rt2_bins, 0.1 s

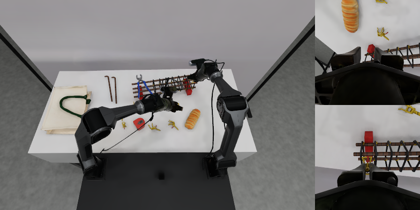R 493 -249 207, 42 4 -91, -16 99 -3, 6. L 289 -95 227, 40 -42 -81, 42 87 -24, 26. Camera -161 3 1003, 51 -1 -86, -1 -100 1

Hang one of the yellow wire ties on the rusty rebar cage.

0 130 126 126 128 129 129 252 128 128 128 128 128 128 191
